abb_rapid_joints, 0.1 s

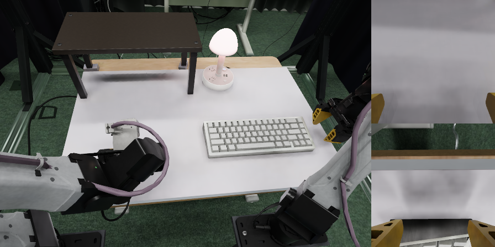R joints -46 121 87 -69 -9 42, 257 -477 37, -3 27 -96, -100 -2 2, 59. L joints -62 74 18 2 -41 -51, 217 78 53, 79 -8 -60, 0 -99 13, 93. Camera -86 13 558, 60 -12 -79, -11 -99 6
T_ROB_R: MoveAbsJ [-46.1,120.8,87.3,-69.0,-8.8,42.2], vmax, fine, tool0;
T_ROB_R: g_MoveTo 59.4;
T_ROB_L: MoveAbsJ [-62.2,74.3,18.2,2.0,-41.3,-51.5], vmax, fine, tool0;
T_ROB_L: g_MoveTo 92.7;

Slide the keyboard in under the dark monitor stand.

T_ROB_R: MoveAbsJ [-46.3,122.0,84.7,-64.4,-10.7,43.3], vmax, fine, tool0;
T_ROB_R: g_MoveTo 60.0;
T_ROB_L: MoveAbsJ [-63.9,88.3,18.4,11.7,-49.0,-50.3], vmax, fine, tool0;
T_ROB_L: g_MoveTo 93.8;
